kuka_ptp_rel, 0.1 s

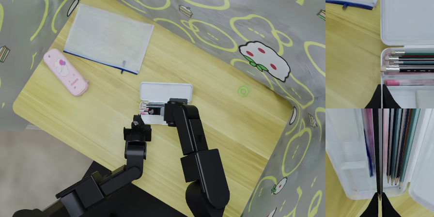R joints -65 -7 75 -39 -19 68 62, 525 35 47, 19 -16 -97, 88 47 10, 4. L joints 5 1 -28 92 -11 57 -51, 425 166 24, 69 40 -60, 49 -87 -2, 2. Camera 395 41 1278, 9 5 -99, 53 -85 0

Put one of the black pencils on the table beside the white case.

R: PTP_REL {A1 -0.03, A2 -0.03, A3 -0.02, A4 0.05, A5 -0.08, A6 -0.03, A7 -0.06}
R: GRIP(0.0)
L: PTP_REL {A1 0.02, A2 -0.02, A3 0.00, A4 -0.21, A5 -0.13, A6 -0.10, A7 -0.54}
L: GRIP(0.0)
